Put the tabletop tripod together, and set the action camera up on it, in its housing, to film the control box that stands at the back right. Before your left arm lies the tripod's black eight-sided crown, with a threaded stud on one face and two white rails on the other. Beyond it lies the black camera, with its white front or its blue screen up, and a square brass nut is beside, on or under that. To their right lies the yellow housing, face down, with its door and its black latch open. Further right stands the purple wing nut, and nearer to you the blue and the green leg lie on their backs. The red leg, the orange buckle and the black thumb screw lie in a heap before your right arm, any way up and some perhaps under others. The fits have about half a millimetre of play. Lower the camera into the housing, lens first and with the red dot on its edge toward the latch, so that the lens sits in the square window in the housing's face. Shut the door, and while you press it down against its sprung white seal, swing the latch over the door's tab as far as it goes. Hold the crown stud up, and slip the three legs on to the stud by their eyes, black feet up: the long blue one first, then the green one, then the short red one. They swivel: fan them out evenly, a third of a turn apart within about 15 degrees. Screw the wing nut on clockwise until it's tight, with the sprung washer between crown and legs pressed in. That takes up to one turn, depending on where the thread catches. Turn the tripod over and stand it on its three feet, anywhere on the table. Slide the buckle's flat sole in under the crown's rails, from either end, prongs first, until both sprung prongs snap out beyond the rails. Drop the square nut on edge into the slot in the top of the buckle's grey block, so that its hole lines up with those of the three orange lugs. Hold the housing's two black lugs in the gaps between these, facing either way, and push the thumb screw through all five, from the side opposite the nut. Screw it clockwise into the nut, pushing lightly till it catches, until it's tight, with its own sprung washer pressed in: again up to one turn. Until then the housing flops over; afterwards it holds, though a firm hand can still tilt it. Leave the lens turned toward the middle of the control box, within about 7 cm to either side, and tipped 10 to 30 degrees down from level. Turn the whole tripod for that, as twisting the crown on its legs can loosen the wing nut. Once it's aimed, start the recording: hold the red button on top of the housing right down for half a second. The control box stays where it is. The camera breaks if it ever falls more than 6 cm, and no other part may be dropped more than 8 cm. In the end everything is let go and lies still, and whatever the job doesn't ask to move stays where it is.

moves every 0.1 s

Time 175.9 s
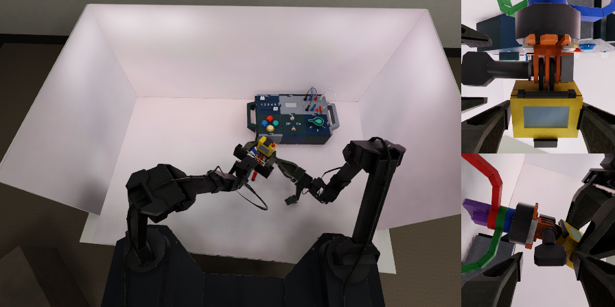C565 R538696333422499563482404477050 L529687343558533574421500562060

R499502497
R499501497
R500501498
R500501498
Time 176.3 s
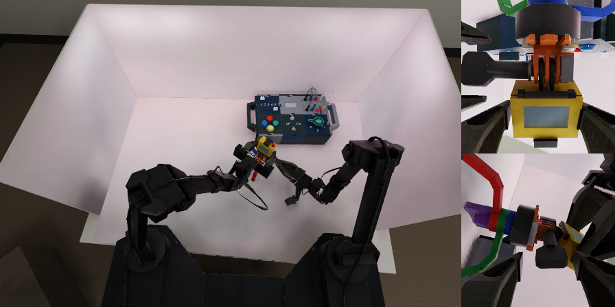C565 R538696332422499563483404478050 L529687343558533574421500562060

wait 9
R500500499501500500500
R500500498
R500500497502500499500
R500500498
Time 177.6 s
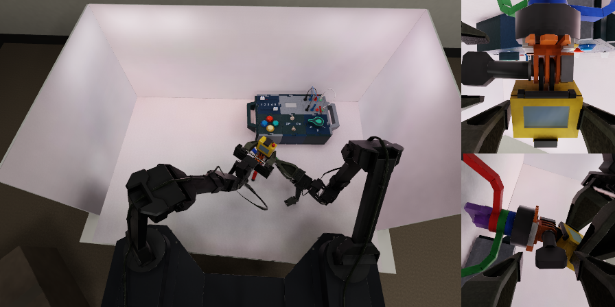C565 R538696332422499563483404477050 L529687343558533574421500562060

hold
hold
hold
R500500499501500500468
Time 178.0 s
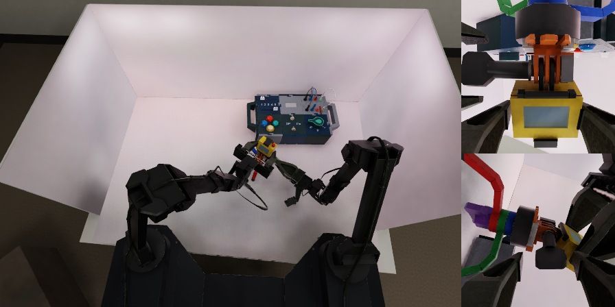C565 R538696332422499563483404476044 L529687343558533574421500562060

R500500499500500500468
R500500500500500500481
R500501500500500500490
R500500500500500500490
R500500500500500500490
R499500502493500505490
